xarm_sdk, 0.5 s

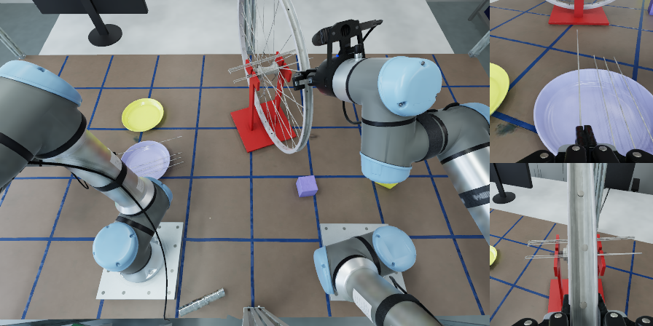R 358 -116 491, 72 26 -64, 35 -94 0, 24. L 354 527 100, 30 -77 -56, -93 -37 0, 4. Camera -114 24 942, 46 0 -89, 0 -100 0
right.set_servo_cartesian([357.9, -115.6, 491.2, 179.7, -50.0, 20.5])
right.set_gripper_position(236)
left.set_servo_cartesian([353.7, 527.4, 100.4, -179.8, -55.8, -68.7])
left.set_gripper_position(38)

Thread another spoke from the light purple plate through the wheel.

right.set_servo_cartesian([357.7, -115.5, 491.0, 179.8, -50.0, 20.6])
right.set_gripper_position(2)
left.set_servo_cartesian([402.8, 411.3, 277.8, -179.8, -55.8, -68.8])
left.set_gripper_position(0)
